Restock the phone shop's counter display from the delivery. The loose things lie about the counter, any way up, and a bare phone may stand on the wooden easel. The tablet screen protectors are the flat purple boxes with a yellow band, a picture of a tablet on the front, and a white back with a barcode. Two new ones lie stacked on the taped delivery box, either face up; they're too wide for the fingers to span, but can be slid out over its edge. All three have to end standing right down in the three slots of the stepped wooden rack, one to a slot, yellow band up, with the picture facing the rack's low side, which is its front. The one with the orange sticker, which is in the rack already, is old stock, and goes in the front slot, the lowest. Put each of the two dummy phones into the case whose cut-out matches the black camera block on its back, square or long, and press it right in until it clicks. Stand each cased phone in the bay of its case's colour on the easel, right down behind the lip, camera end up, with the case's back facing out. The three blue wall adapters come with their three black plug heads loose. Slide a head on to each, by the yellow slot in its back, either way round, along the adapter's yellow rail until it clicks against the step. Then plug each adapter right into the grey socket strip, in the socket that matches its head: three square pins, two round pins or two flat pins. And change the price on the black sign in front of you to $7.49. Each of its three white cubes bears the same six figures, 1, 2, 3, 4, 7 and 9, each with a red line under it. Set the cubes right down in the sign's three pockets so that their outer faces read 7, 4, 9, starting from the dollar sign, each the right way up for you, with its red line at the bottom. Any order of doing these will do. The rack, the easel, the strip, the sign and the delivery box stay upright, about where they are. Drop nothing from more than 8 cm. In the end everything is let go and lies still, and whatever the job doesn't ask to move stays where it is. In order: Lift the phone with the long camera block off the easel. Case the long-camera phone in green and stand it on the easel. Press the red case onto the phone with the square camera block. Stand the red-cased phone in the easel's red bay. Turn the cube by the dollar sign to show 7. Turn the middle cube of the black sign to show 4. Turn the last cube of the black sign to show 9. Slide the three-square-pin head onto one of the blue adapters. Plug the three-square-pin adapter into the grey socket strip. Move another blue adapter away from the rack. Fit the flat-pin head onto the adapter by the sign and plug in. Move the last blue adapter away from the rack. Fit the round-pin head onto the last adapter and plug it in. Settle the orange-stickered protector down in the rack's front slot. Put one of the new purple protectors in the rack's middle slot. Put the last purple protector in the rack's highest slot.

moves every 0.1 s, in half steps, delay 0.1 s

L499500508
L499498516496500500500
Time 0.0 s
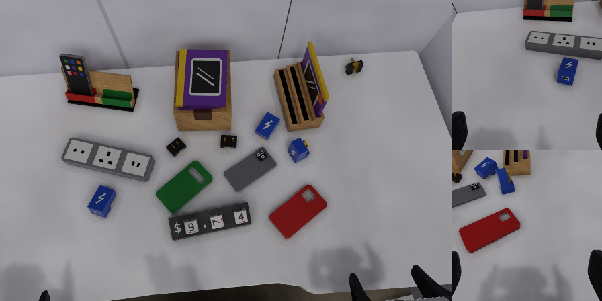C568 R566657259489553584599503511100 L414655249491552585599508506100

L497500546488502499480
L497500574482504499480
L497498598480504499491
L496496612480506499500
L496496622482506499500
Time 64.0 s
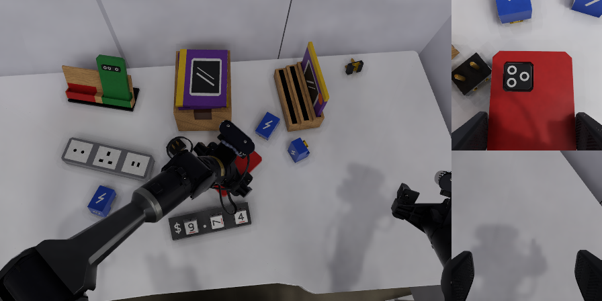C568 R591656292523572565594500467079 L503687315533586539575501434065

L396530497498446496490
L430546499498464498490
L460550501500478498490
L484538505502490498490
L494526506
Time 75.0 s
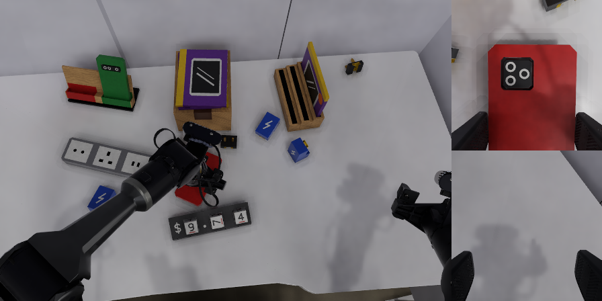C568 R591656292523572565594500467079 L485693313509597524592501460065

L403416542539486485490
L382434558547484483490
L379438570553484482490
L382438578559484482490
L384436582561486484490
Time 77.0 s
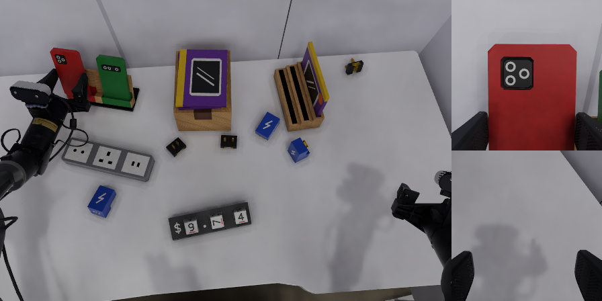C568 R591656292523572565594500467079 L409676369515511598599498485065

L505474512508500503490
L505472510508500501490
L505472510508500501490
L505472508508500501490
L505472508508500501490
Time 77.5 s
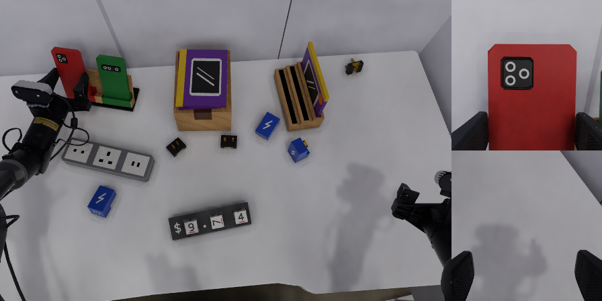C568 R591656292523572565594500467079 L410676370515510598599499485065

L504474506508500501490
L502480504
L500486502
L500492500
L500494500
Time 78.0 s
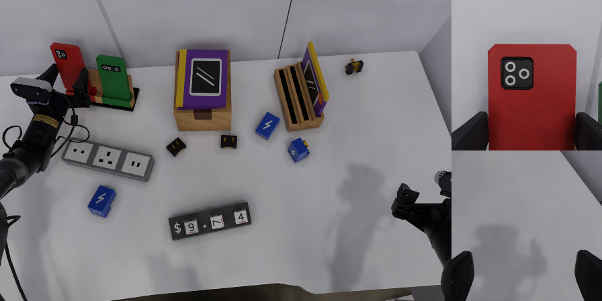C568 R591656292523572565594500467079 L410674371515507599599499485065

L500496500
L500496500
L500496500
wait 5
L502502502
L502508506
L501512508
L501518510
L501530510
L501534508
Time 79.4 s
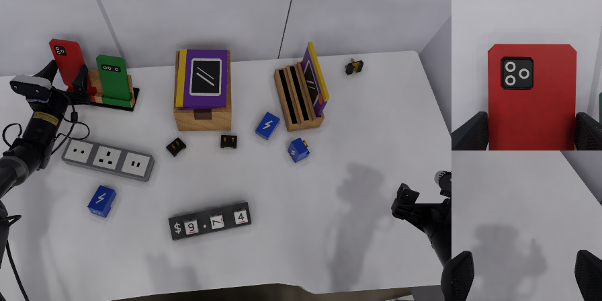C568 R591656292523572565594500467079 L410672372515505599599500485065

L502530506
L502524504
L500524500
L498528498
L496532496
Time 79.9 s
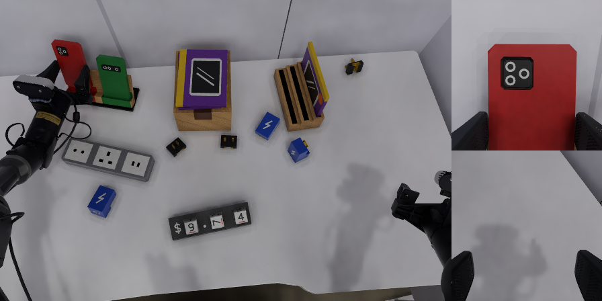C568 R591656292523572565594500467079 L411674373515505599599500485065

L492534493
L493538491494498498490
L491542489494498498490
L489544487494498500490
L489544487494498500490
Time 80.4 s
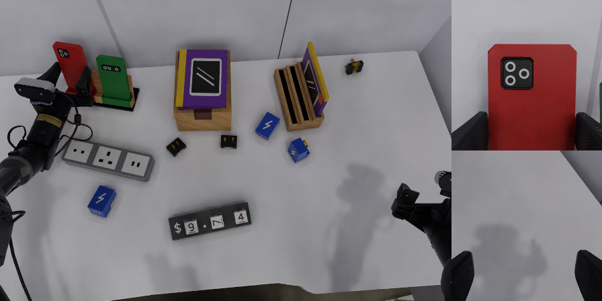C568 R591656292523572565594500467079 L411675372516504599599500484065

L489540487494498500490
L491540489494498500490
L489536491492498499490
L488532493492498499490
L490530495494496498490
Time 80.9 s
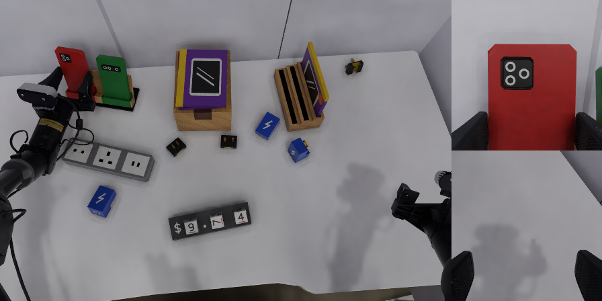C568 R591656292523572565594500467079 L411677371516504599599500484065

L490530495494498500490
L490530495494498500490
L492528495494498500490
L496522496
L498510498
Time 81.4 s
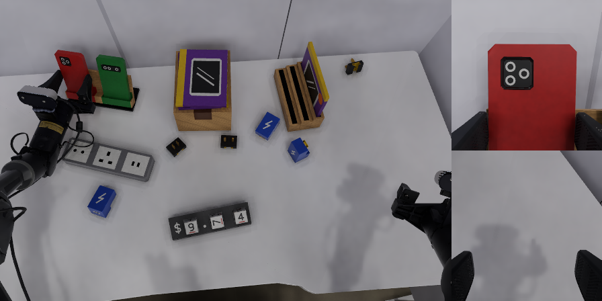C568 R591656292523572565594500467079 L410680370515505599599500485065

hold
hold
R490500501502494498500 L498502500498500500523
R478502505504488496500 L498502500498500500523
R441514512509468489468 L499500492498500500515
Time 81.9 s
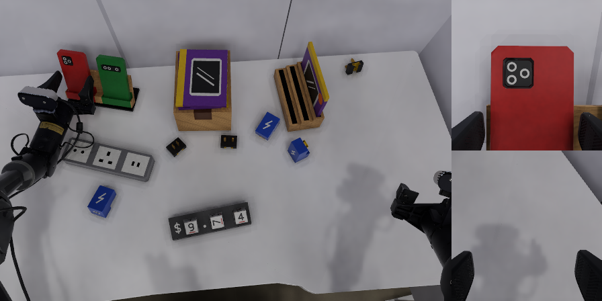C568 R590657292522572565595500468079 L410681370515506599599500485079

R411524516513452483468 L499498484
R389532517518438477482 L497494452496500502500
R379532518520432475500 L495480423494498502500
R373532513522428475500 L505466398482494505500
R369530509524426478500 L518456387469490508500
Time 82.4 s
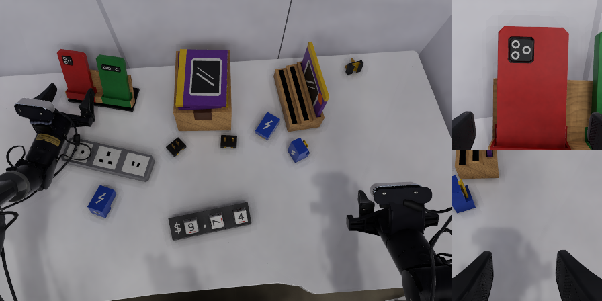C568 R569665295502567575599488508049 L409682361513512598599498487087

R367524503523424480500 L524454375459488509500
R366522499523422480500 L529458368453486509500
R364522491521420479500 L528464360453488507500
R361524483519420481500 L526466353456488505500
R361524475515418483500 L528458356464492504500
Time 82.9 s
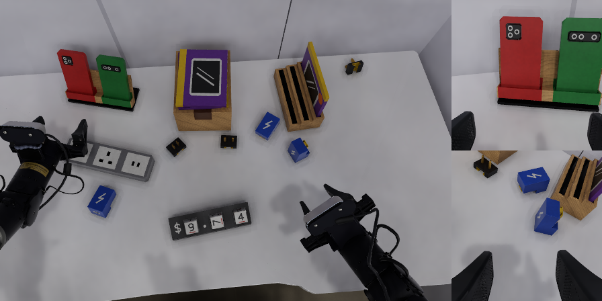C568 R541671295468557576578470555049 L413672333503540592600503496087

R364526469513416481500 L530448360472494502500
R366530463509414483500 L526464349466496500500
R366530459503412484500 L521484339458496497500
R367526455501410486500 L521492339458500497500
R371526451503410486500 L522490347464504496500
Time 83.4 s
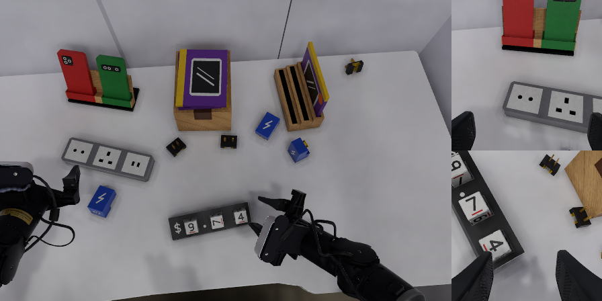C568 R513679289437561549528459587049 L417663303498560580600503500087

R386524462503424490500 L516488389476504496500
R402526471503438492500 L511492427484504497500
R437520486502464494500 L508496464492504499500
R462514497504482496500 L505494484
R484504503504494498500 L504492494
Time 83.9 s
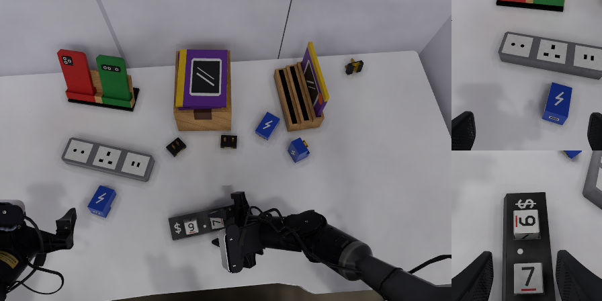C568 R493685282426566517485459590049 L419662284500571570600501499087

R492498505 L504492498
R496496506 L504492498
R496494506 L502492498
R497494508 L500492500
R497496508 L500494500
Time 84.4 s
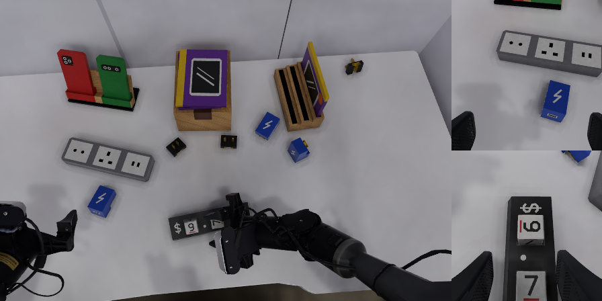C568 R491686281427566516482458589049 L420661284501571570600501498087

R497496508 L500494502
R500498506
hold
hold
hold
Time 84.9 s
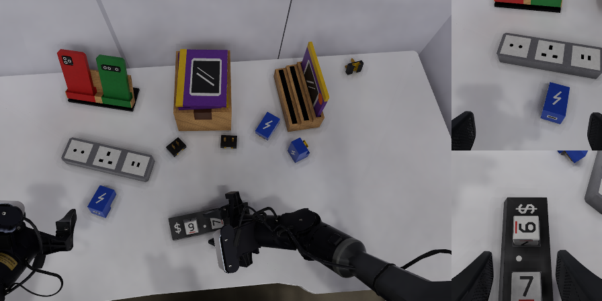C568 R491686282426566517483458589049 L420661284501571571600501497087

hold
R486510503
R476520504
R478518505
R480516505500500502500
R480514505
R480514505
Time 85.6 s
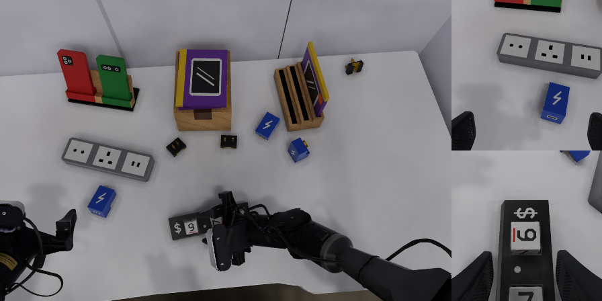C568 R487689283426566517483458589049 L420661284501571571600501497087

R482512503
R486508501
R488508501
R488508501
R486508501
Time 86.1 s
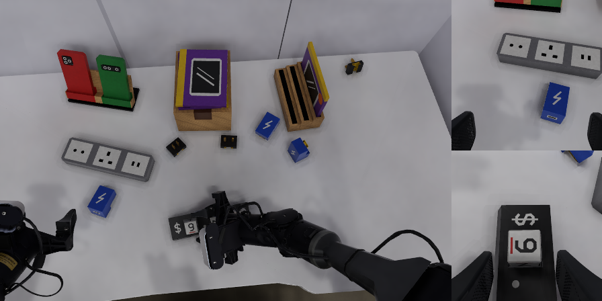C568 R484692284426565517483458589049 L420661284501571571600501497087

R490506501
R494504500
hold
hold
hold
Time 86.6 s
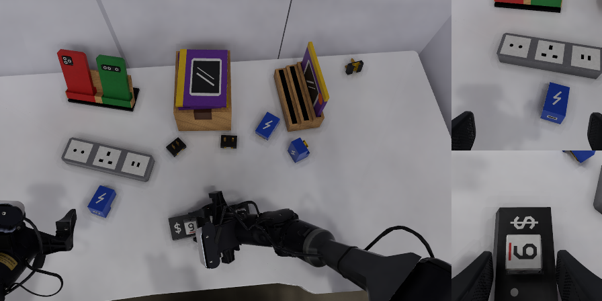C568 R483693284426565517483458589049 L420661284501571571600501497087

R498498498500500502465
R498498498500500502465
R500500498500500500480
R500500498500498500489
R500500498500498500489
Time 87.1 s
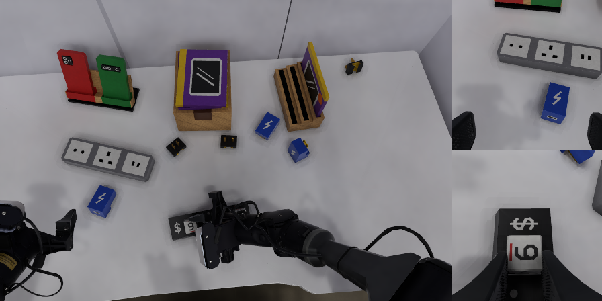C568 R482693284426565517484457589026 L420661284501571571600501497087

R500500498500498500489
hold
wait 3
R501482492500502502490
R503464486
R505448480
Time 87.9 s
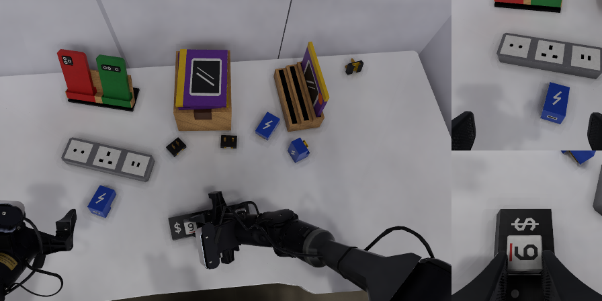C568 R482692284426565517484458589026 L420661284501571571600501497087

R508440476
R507458484
R506476496
R501486510510502501490
R497486518516500499490
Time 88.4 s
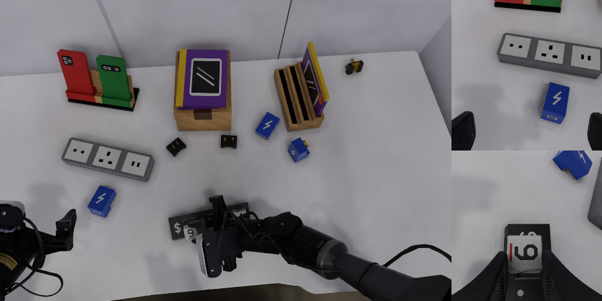C568 R483685280426565516483458589026 L420661284501571571600501497087

R489478545541496489490
R479470567561492482490
R478470589578490467490
R484478595585488456490
R484484587582488447490
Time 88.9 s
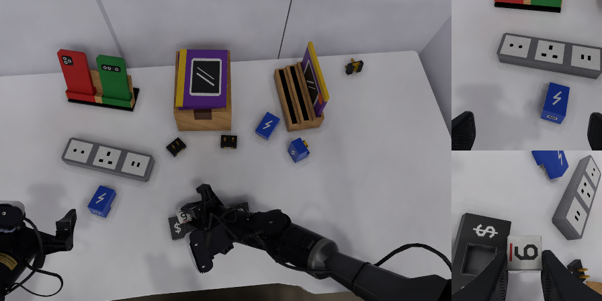C568 R479681290431564533471434569026 L420661284501571571600501497087

R483486577580482443490
R490492565571480433490
R498498558563484426490
R505506546554484419490
R508512537548484415490
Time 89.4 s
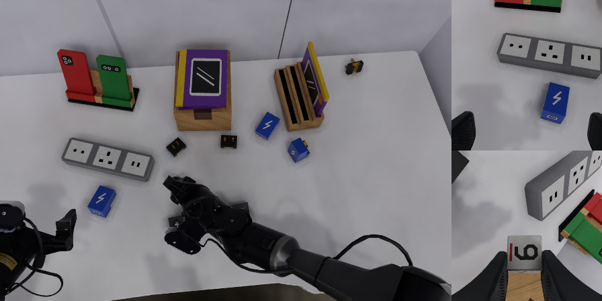C568 R474679304451565558433429523026 L420661284501571571600501497087

R510520523540480410490
R513528511532480408490
R516536501524480413490
R516542495515482419490
R517544493510490443490
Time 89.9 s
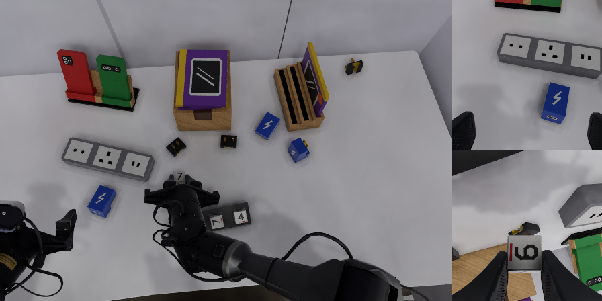C568 R474685307480569570403477495026 L420661284501571571600501497087

R514544495505496462490
R510530497503500482490
R506516500503500492490
R506502502
R506498502
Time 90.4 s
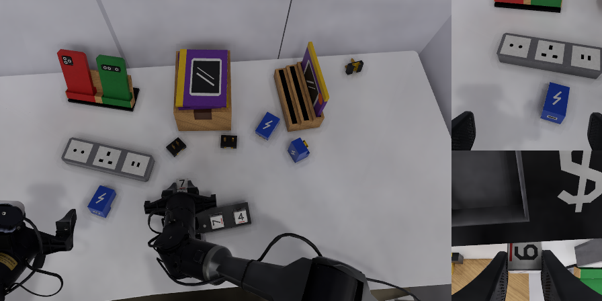C568 R475693306491570571400497491026 L420661284501571571600501497087

R506498500
R506498500
R506498500
R506498500
R506498500
R506500500
R506500500
R504500500
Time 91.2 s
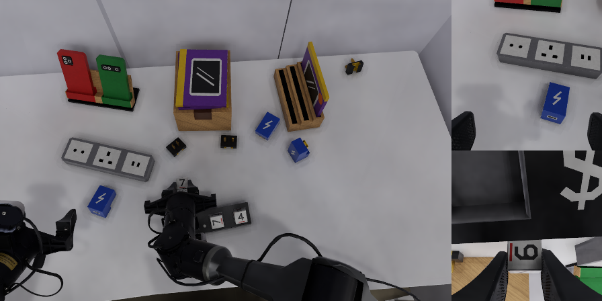C568 R475693306491570571400497491025 L420661284501571571600501497087

hold
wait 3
R502506502
R504512502498502498490
R504512502
R502512502
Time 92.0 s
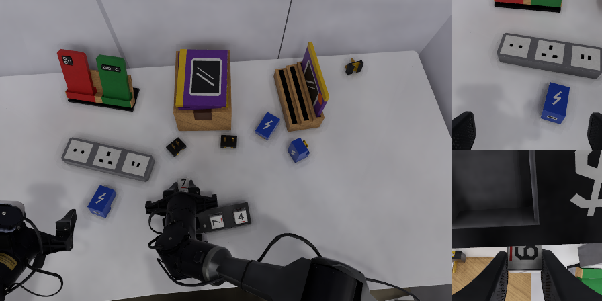C568 R476694306492570571400498491025 L420661284501571571600501497087

R502514504
R502514504
R502514504
R500510502
R500508502
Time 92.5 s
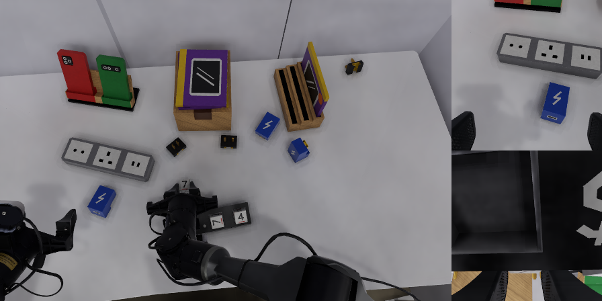C568 R476696306494570571400499492025 L420661284501571571600501497087

R498506502
R498504502
R498504502
R498504504
R498504502
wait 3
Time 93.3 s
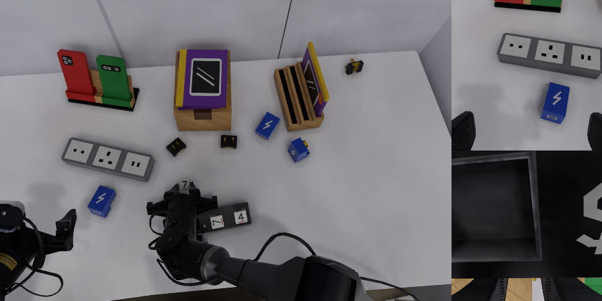C568 R476696306493570571400499492025 L420661284501571571600501497087

hold
hold
R500502500498500500523 L500502500
R500502500498500500523
R502492494498500500515 L510504505496506502500
R503480488 L520508507494512504500
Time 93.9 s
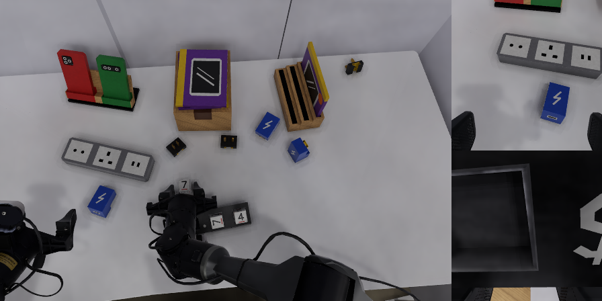C568 R476697306493570571400499491046 L420660284501571571600501497087

R512460469498506506500 L553514522483536511461
R523440455495514512500 L582528534473556518461
R551434459488534529500 L605536541466574524476
R574442473481552545500 L615540544464580526495
R593452484476568557500 L619544542466584524500
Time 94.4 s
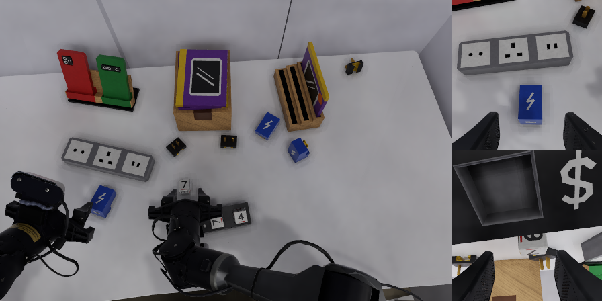C568 R480690301493573568401489501047 L433664291514581557593509465049

R603458493474576562500 L620546540468586524500
R601458493473578566500 L620546538471588520500
R597460490473580568500 L620546536473590520500
R593460488475580570500 L618548532477590516500
R593460488477580569500 L616550530479590515500
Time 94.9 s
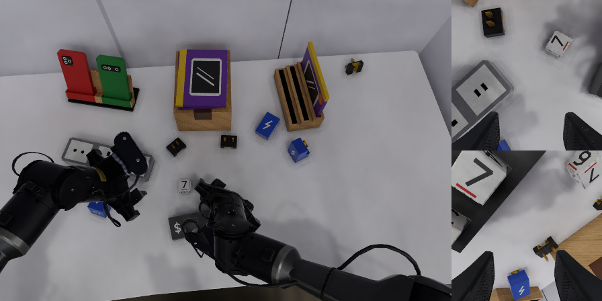C568 R501682300495581558428456554047 L457673302525593525553509415049

R591460486481580569500 L599554523483576511500
R589462486483580569500 L583556514485560507500
R585462486485580569500 L552546504492536503500
R585462488485582569500 L528534498494518502500
R583462488489582569500 L512518495496506500500
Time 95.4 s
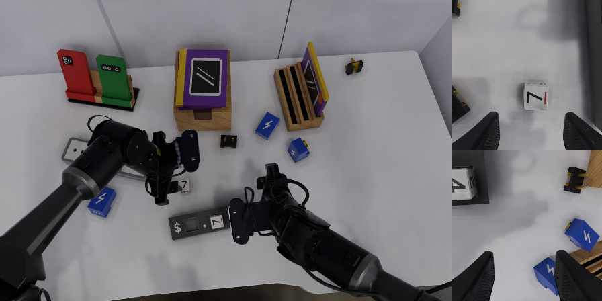C568 R522674299488584553494446584047 L474683308526596505510502401049

R583462488491582568500 L508506497
R581462487493582568500 L506502496
R579462487495582568500 L506502496
R579464485499582568500 L506502494
R577464485502582566500 L506502494
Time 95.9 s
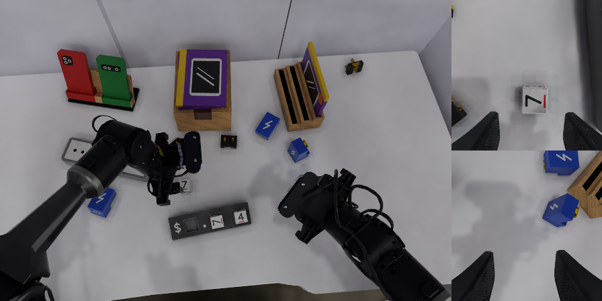C568 R541668297484580557564464568047 L475684307526597504509502400049

R575466485504580564500 L506502496
R571466487506576561500 L502504498
R549474489505556546500 L502504498
R528480494506536532500
R510486497505518518500
